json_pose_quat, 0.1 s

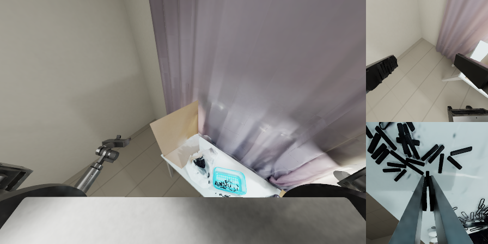R 148 -468 13, 0 0 -100, 40 -92 0, 4. L 635 530 363, 74 0 -67, 0 -100 0, 96. Base. Camera 61 0 1237, 66 1 -75, 0 -100 -1
{"right": {"position": [0.148, -0.468, 0.013], "rotation": [0.002, -0.979, -0.204, 0.002], "gripper": 0.004}, "left": {"position": [0.635, 0.530, 0.363], "rotation": [0.001, 0.915, -0.002, 0.403], "gripper": 0.096}, "base": [0.000, 0.000, 0.000]}

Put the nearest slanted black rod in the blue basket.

{"right": {"position": [0.151, -0.469, 0.019], "rotation": [0.002, -0.978, -0.206, 0.002], "gripper": 0.000}, "left": {"position": [0.634, 0.530, 0.362]}}
